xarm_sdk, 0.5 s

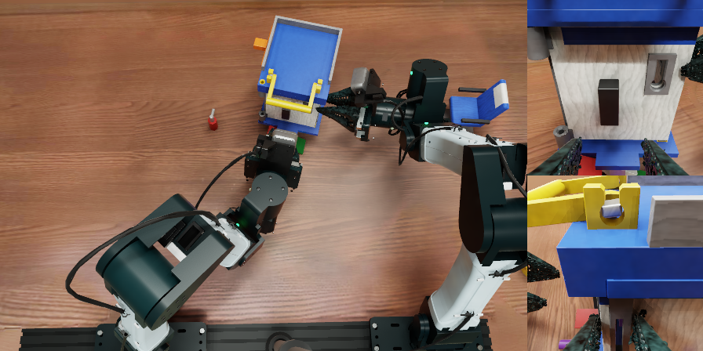R 417 -82 143, 26 95 -17, 97 -26 1, 17. L 366 1 121, 95 -26 -18, -27 -96 -1, 33. Camera 18 46 899, 33 -1 -95, -3 -100 0
right.set_servo_cartesian([417.4, -82.2, 143.1, 177.6, -80.0, 77.2])
right.set_gripper_position(159)
left.set_servo_cartesian([366.3, 1.3, 120.9, -175.7, -79.5, -19.8])
left.set_gripper_position(313)

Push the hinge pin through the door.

right.set_servo_cartesian([417.3, -82.3, 143.1, 177.6, -80.0, 77.2])
right.set_gripper_position(115)
left.set_servo_cartesian([362.0, 5.6, 130.0, -179.3, -80.7, -15.8])
left.set_gripper_position(321)
